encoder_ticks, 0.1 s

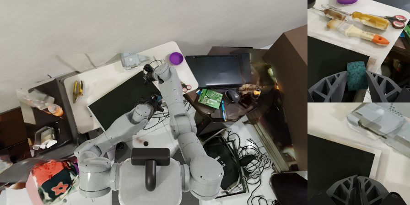R joints -39 -100 82 -36 -40 33 53, 614 44 29, 34 48 -81, 82 -57 0, 4. L joints 67 -65 -36 -102 -54 43 34, 462 -33 29, 63 -37 -68, -50 -87 0, 26. Camera -19 -9 1272, 35 0 -94, 1 -100 0
1602,907,2978,1635,1598,2425,2649,4,2811,1304,1641,888,1435,2539,2434,26

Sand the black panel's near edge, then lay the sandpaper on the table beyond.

1601,908,2978,1649,1597,2425,2645,3,2827,1329,1637,864,1432,2538,2433,15
